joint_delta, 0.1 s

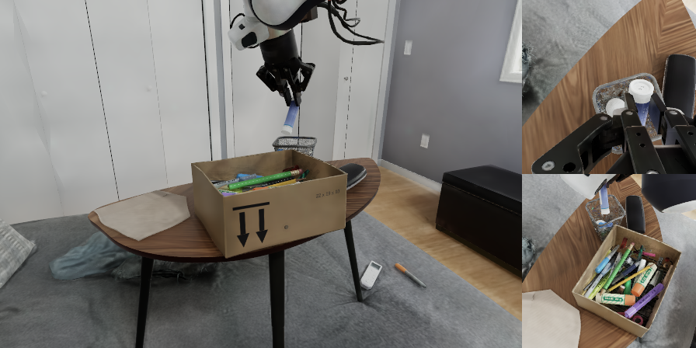R joints 17 27 1 -77 -31 105 -94, 713 106 207, 24 -44 -86, -86 -50 2, 19. Camera 36 595 309, 82 -48 -32, -52 -86 -4

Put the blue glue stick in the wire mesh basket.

R502437498377407594432481
